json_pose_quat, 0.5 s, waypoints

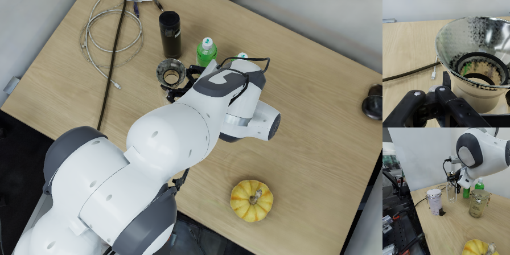R 534 -1 205, 23 88 -42, 97 -25 0, 57. Camera 181 -193 1230, 23 8 -97, 35 -94 0
{"arm": {"position": [0.534, -0.001, 0.205], "rotation": [0.331, -0.665, -0.516, -0.427], "gripper": 0.057}}

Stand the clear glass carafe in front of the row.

{"arm": {"position": [0.537, -0.002, 0.199], "rotation": [0.328, -0.666, -0.517, -0.425], "gripper": 0.018}}
